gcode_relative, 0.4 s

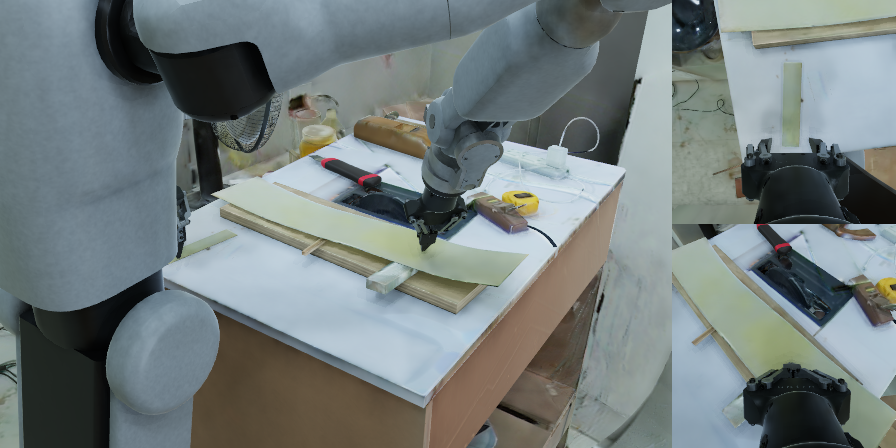R 461 -191 45, 34 33 -88, 71 -71 1, 0. L 244 167 25, 0 1 -100, -14 -99 -1, 63. Camera -416 -642 597, 72 51 -47, 58 -81 1

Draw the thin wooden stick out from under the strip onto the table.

T2 G91 G1 X22.6 Y-36.7 Z30.3 A-0.2 B-3.5 C3.2 S64.7
